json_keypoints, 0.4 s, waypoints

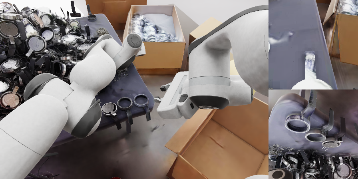R 421 -116 185, 37 73 -57, -89 46 0, 44. L 823 44 16, 56 21 -80, 28 -96 -5, 77. Camera 32 -32 696, 62 2 -78, 2 -100 -1
{"right": {"points": [376.1, -203.8, 254.3, 449.5, -131.2, 185.3, 392.4, -101.6, 185.5]}, "left": {"points": [756.2, 19.2, 112.1, 836.6, -2.4, 13.1, 809.4, 90.2, 18.0]}}

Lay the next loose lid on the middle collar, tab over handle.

{"right": {"points": [376.1, -204.0, 254.3, 449.8, -131.5, 185.3, 392.3, -101.7, 185.6]}, "left": {"points": [754.1, 18.0, 107.7, 834.8, -5.7, 9.4, 806.8, 86.9, 11.7]}}
